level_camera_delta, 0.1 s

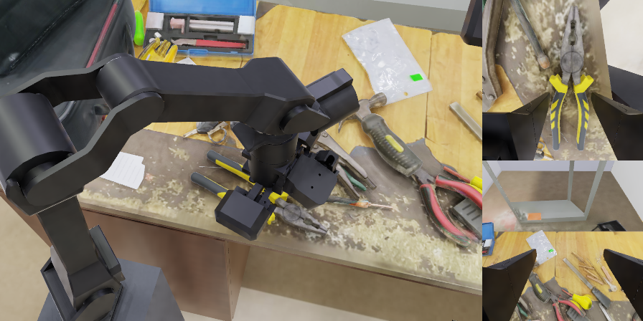R 329 430 408, 18 64 75, 97 0 -23, 86. L 36 684 319, 0 100 1, -51 1 -86, 54. Camera 717, 0 88 48, 100 0 0

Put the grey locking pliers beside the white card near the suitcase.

L500489500500500500501
